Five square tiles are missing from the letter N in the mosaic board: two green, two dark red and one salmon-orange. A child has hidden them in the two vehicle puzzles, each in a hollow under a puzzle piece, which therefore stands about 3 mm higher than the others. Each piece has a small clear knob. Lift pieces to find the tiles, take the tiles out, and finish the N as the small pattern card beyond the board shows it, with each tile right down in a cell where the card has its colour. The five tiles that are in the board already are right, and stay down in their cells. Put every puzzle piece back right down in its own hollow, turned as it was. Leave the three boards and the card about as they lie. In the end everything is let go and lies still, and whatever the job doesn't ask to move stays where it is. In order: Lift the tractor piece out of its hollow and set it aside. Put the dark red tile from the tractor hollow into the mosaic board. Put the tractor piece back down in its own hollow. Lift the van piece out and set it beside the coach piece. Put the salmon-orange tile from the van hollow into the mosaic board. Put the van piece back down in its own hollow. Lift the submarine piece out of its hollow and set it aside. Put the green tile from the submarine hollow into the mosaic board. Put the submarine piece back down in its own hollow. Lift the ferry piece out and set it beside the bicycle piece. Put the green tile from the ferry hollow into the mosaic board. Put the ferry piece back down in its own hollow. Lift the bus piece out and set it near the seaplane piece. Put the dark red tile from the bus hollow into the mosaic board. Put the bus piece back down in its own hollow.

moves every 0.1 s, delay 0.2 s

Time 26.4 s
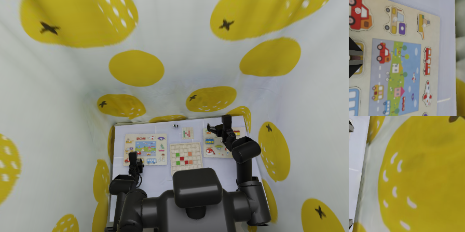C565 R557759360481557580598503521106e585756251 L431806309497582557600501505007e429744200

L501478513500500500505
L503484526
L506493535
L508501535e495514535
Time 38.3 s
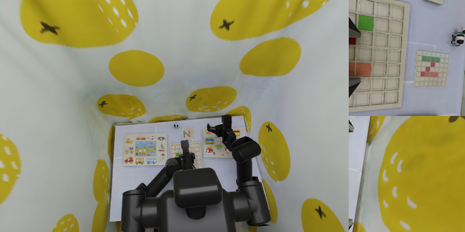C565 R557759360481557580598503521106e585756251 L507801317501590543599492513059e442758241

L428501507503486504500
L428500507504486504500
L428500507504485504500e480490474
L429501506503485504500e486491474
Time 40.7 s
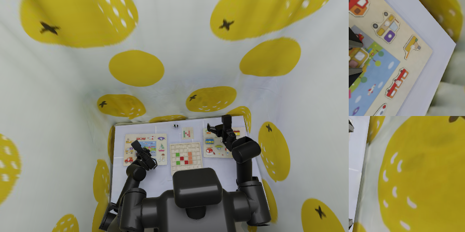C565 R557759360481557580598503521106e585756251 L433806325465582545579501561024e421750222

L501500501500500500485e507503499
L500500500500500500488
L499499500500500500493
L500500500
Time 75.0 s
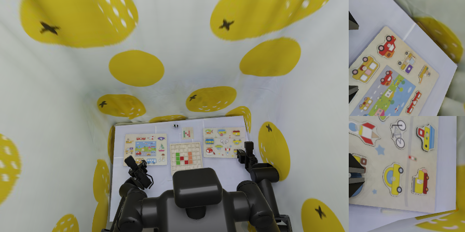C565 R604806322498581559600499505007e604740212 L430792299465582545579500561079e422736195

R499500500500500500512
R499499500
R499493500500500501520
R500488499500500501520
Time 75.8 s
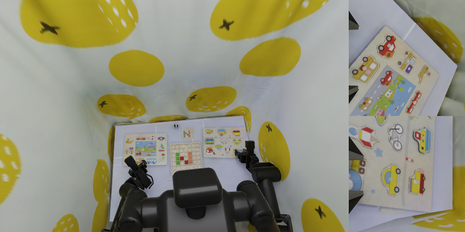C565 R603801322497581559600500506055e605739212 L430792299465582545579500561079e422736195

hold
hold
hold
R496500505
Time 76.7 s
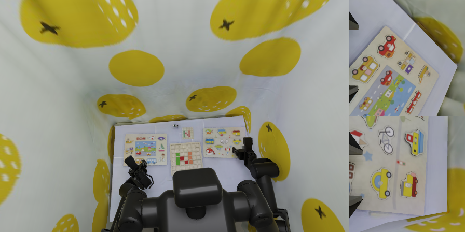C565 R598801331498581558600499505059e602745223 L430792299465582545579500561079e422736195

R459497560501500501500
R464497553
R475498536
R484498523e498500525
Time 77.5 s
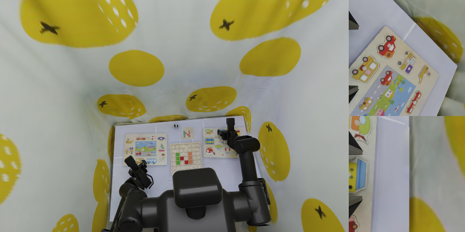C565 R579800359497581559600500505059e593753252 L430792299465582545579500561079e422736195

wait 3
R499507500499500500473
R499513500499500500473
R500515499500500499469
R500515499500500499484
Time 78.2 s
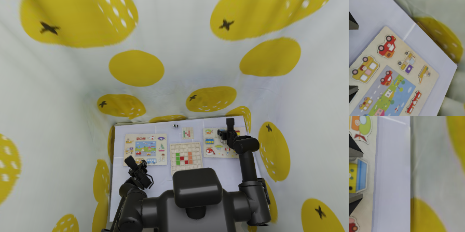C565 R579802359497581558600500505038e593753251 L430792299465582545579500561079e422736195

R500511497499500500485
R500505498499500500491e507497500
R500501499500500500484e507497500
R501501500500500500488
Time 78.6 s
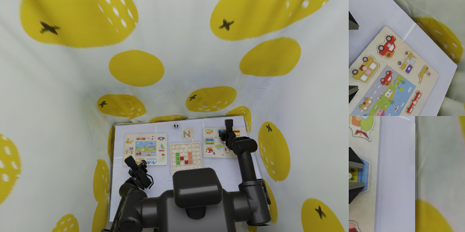C565 R579806359498581558600499504015e594753251 L430792299465582545579500561079e422736195

R500501499500500500493
hold
hold
hold
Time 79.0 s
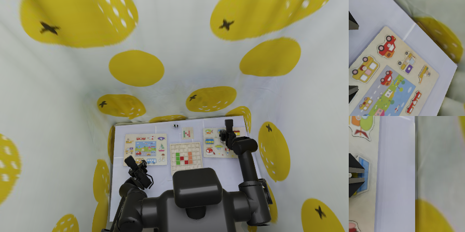C565 R579806359498581558600499504007e595753251 L430792299465582545579500561079e422736195

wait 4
R500493500500500500495
R500486500500500500495
R504479497500500500495
R509476494501500500505
R518484485
R525494476e524489472
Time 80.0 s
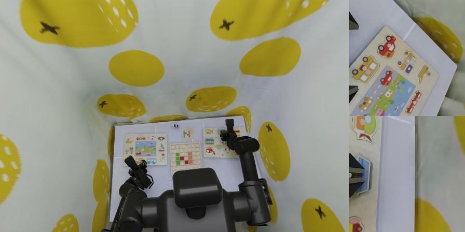C565 R581799355498582558600499505007e598751248 L430792299465582545579500561079e422736195

R525502473e525487469
R525505476
R513510485
R507514493
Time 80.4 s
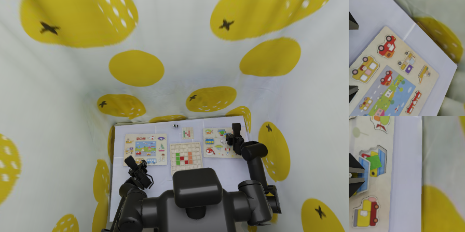C565 R589800346498581558600499505007e604749240 L430792299465582545579500561079e422736195

R502509498
R500503499
hold
hold
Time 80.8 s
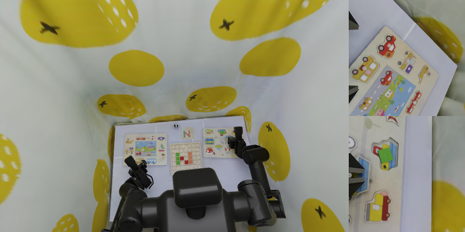C565 R591803345498582558600499505007e605747237 L430792299465582545579500561079e422736195

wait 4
R500502501
R500505500
R501507499
R501507499
R501506499
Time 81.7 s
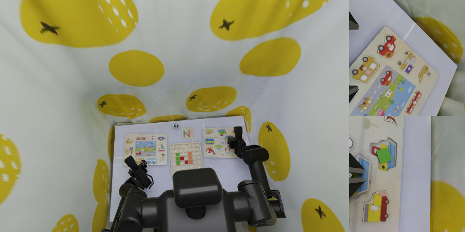C565 R590804345498581558600499505007e605747237 L430792299465582545579500561079e422736195

R500504499
R500502499500500501515
R501501499500500501515
R502501498499500500512
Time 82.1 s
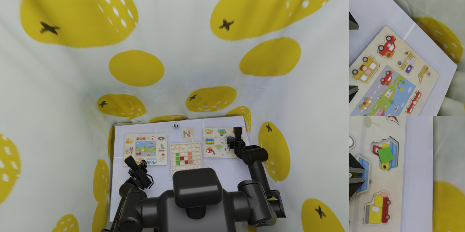C565 R590805345497581559600500505009e605747237 L430792299465582545579500561079e422736195

R502500499
R501493501500501500513
R501486502500501500513
R494485510501500500521
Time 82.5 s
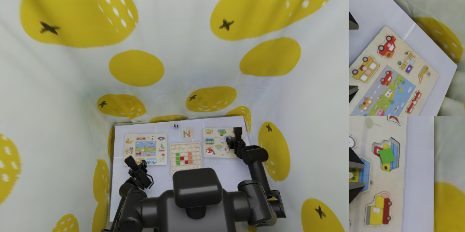C565 R590804345497582558600500505027e605748238 L430792299465582545579500561079e422736195

R488487518501500500515
R478493529500500500519
R473498536500500500513
R476499531501500500512
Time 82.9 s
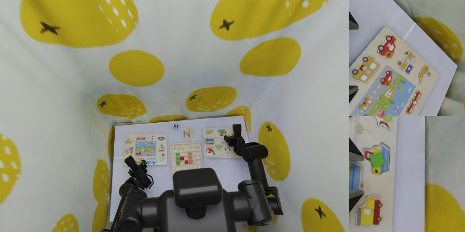C565 R586800351498582558600499504047e602749244 L430792299465582545579500561079e422736195

R484499521500500500507
R493500510e500499511
R498500504e504498504
R502501500
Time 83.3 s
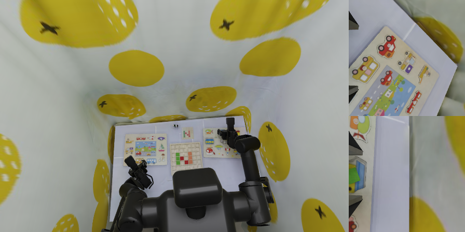C565 R578800360498581558600500505059e598751253 L430792299465582545579500561079e422736195

hold
hold
R500499499
R500497499
R500497500
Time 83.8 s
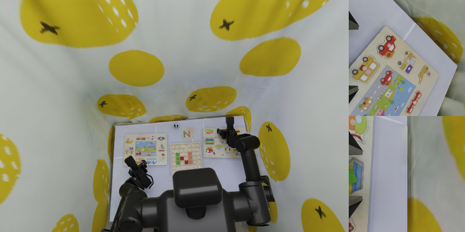C565 R579800360498582558600499505059e598751254 L430792299465582545579500561079e422736195

R501498501
hold
hold
Re501500499
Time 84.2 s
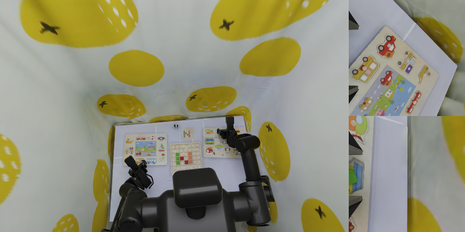C565 R579799360498582558600499505059e598751254 L430792299465582545579500561079e422736195

R500500502501499501500e500500498
R501501504502497501500e499501497
R501502504503496501500e497502496
R500501504503495501500e496502496
R500501503503494501500e496502496
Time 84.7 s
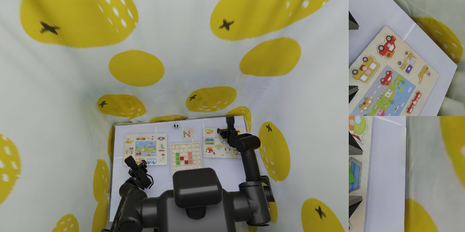C565 R579799362495580560600500509059e598751254 L430792299465582545579500561079e422736195

R500500503503493501500e496502496
R500501501502492500500e495503496
R500500500502491500500e495503496
R499499498501491500500e495503495
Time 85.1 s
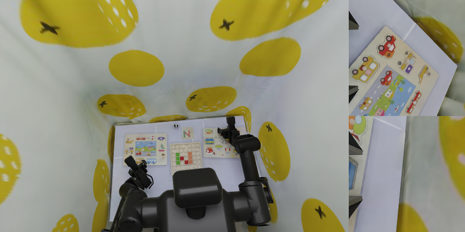C565 R579800363487577562598500521059e596752252 L430792299465582545579500561079e422736195

R500500495500491500500e495502496
R500500494500492500500e495502496
R501500493499493499500e496502496
R500500493499494499500e496502497
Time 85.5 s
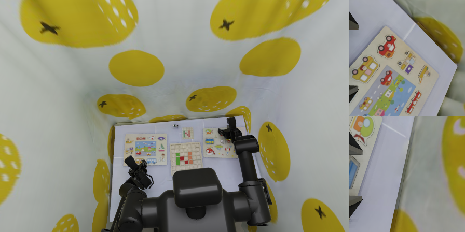C565 R579799362480577561595500532059e594753251 L430792299465582545579500561079e422736195

R499500495499496500500e497501498
R499501496e498501499
Re499500500
hold
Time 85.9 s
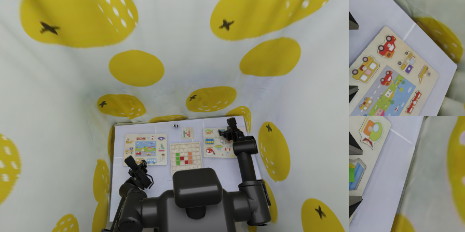C565 R579799360477578558593500538059e593754249 L430792299465582545579500561079e422736195

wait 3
R500504500500499500492
R500509500500499500492
R501518499499500500477
R500525499499500500481
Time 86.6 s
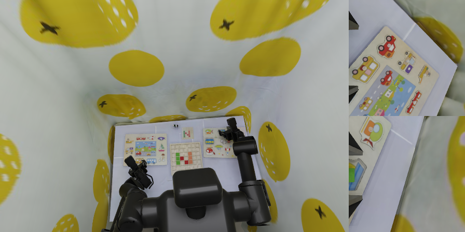C565 R580800360476578558592500538053e593754249 L430792299465582545579500561079e422736195

R499522498499500500485
R500516498499500499494
R500507500
R499503500
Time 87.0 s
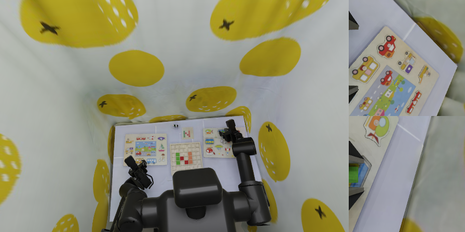C565 R580808360477578558593500538033e592754248 L430792299465582545579500561079e422736195

R499500500501500500485
R499500500501500500485
R500501500500500500489e504498500
R500501500500500500494e505498501
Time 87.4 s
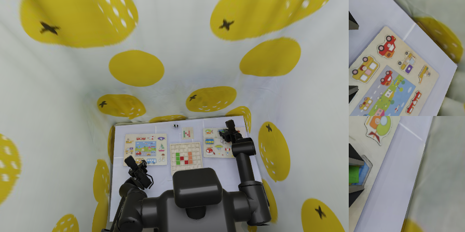C565 R580808360477578558593499538023e592754248 L430792299465582545579500561079e422736195

R501501500500500500494
R499501500499500500495
R500501500499500500504
hold
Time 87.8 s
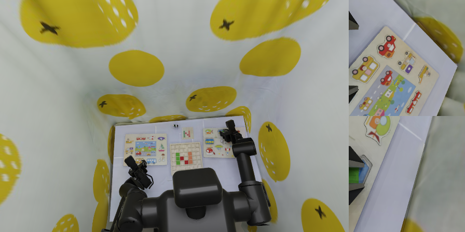C565 R580808360477578558593500538023e593754248 L430792299465582545579500561079e422736195

hold
hold
R499495500
R499489499
R499475501
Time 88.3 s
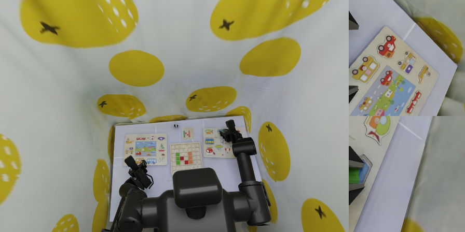C565 R580808359477579557593500538023e593754249 L430792299465582545579500561079e422736195

R500465502
R500468504
R500478503
R500490501
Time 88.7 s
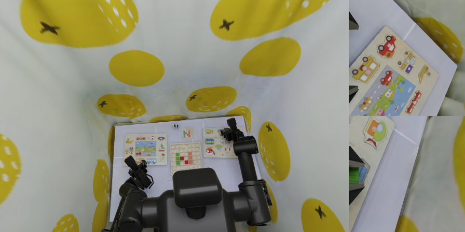C565 R580798359477579557593500538023e595753250 L430792299465582545579500561079e422736195

R500495501
R500498501
R500498501
hold
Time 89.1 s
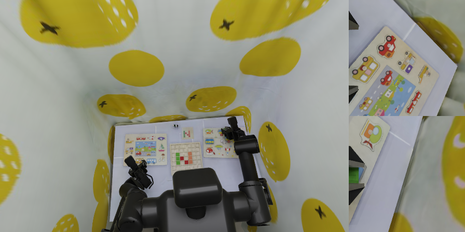C565 R579795359476578557593500538023e595753250 L430792299465582545579500561079e422736195

R499499500e500500499
R494500501501500500500e499501498
R489502501502500499500e498501498
R481504501502499500500e496502497
R474506500502498500500e495502496
R469506499503499500500e494503495
R464506497503499501500e493503494
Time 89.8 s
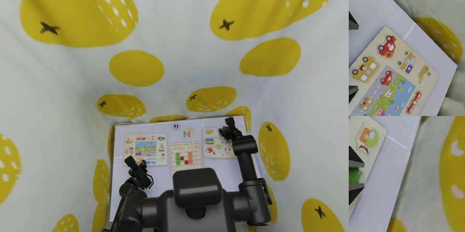C565 R574797360477577560592498538023e594753250 L430792299465582545579500561079e422736195

R460506496503499502500e492503494
R457506495504500502500e491503493
R454505492504501502500e490504492
R451504488503502503500e490504493
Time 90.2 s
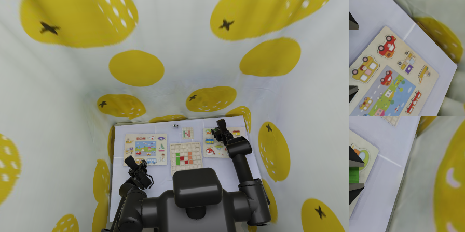C565 R557799359476573564593498537023e591754248 L430792299465582545579500561079e422736195

R450503485502502503500e489503493
R450502482501503504500e489503493
R450500479500504505500e489503492
R451499476499505504500e488503492
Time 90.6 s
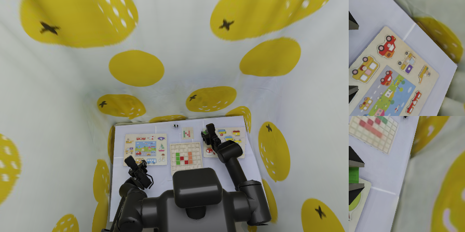C565 R540800354476570567594500533023e587755245 L430792299465582545579500561079e422736195

R453499472498505504500e488503491
R455498468497505504500e488502490
R459498465495506504500e489502490
R461497463494506504500e489502491
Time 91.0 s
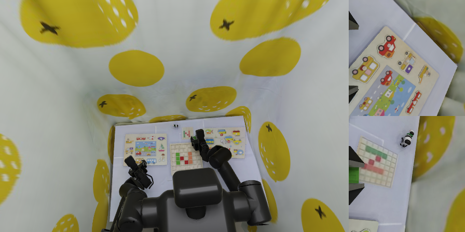C565 R521799342479571567597507524023e583757242 L430792299465582545579500561079e422736195

R465497462493506503500e489501491
R469498460492506502500e489501491
R472497459491505501500e490501491
R476497458491505501500e491500491
